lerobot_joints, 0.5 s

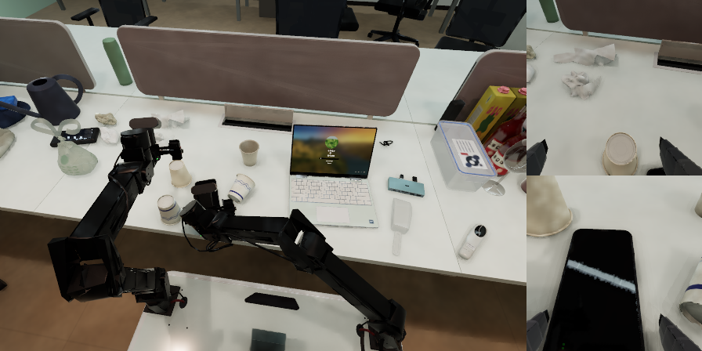R joints 72 147 115 -9 43 30, 321 247 27, 82 28 -51, 34 -94 2, 88. L joints 13 69 52 -9 -1 0, 383 399 223, 87 22 -44, 25 -97 0, 86. Camera -195 -12 810, 65 9 -76, 14 -99 0
{"right_j1.pos": 71.7, "right_j2.pos": 147.4, "right_j3.pos": 115.2, "right_j4.pos": -8.8, "right_j5.pos": 43.2, "right_j6.pos": 29.8, "right_grip.pos": 100, "left_j1.pos": 13.2, "left_j2.pos": 68.7, "left_j3.pos": 51.9, "left_j4.pos": -8.5, "left_j5.pos": -0.7, "left_j6.pos": -0.2, "left_grip.pos": 98}

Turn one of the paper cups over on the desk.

{"right_j1.pos": 74.1, "right_j2.pos": 139.9, "right_j3.pos": 113.5, "right_j4.pos": -15.8, "right_j5.pos": 45.3, "right_j6.pos": 32.1, "right_grip.pos": 100, "left_j1.pos": 13.2, "left_j2.pos": 68.7, "left_j3.pos": 51.9, "left_j4.pos": -8.5, "left_j5.pos": -0.7, "left_j6.pos": -0.2, "left_grip.pos": 100}
